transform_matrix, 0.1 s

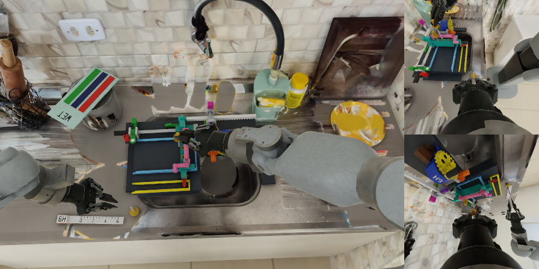R 538 -12 198, 42 76 -50, -87 49 0, 11. L 382 169 102, 3 -51 -86, -100 -6 0, 13. Camera 126 -62 952, 48 -2 -88, -4 -100 0
right matrix: -0.244 -0.874 0.419 0.538 -0.441 0.485 0.755 -0.012 -0.864 -0.001 -0.504 0.198; gripper: 0.011
left matrix: 0.045 -0.998 0.032 0.382 -0.860 -0.055 -0.506 0.169 0.507 -0.005 -0.862 0.102; gripper: 0.013

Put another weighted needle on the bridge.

right matrix: -0.246 -0.874 0.418 0.540 -0.440 0.485 0.756 -0.016 -0.864 0.002 -0.504 0.193; gripper: 0.000
